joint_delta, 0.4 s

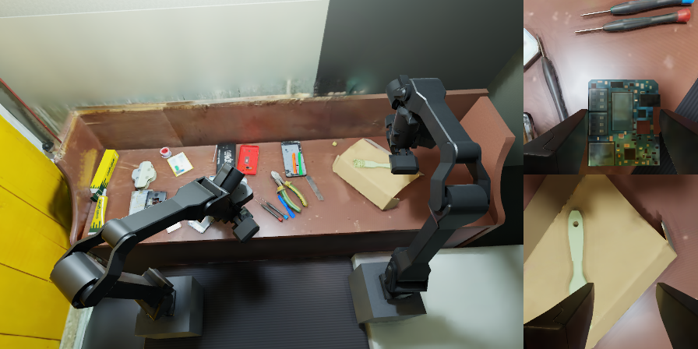R joints -3 102 92 -83 10 99, 312 -355 159, -6 -17 -98, -98 20 2, 41. L joints -42 81 46 -32 6 12, 215 93 67, 22 -33 -92, -82 -57 1, 42. Camera -138 41 854, 52 -2 -85, -7 -100 -2

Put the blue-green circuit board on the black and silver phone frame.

R500500500500500500499 L517495491504505511458
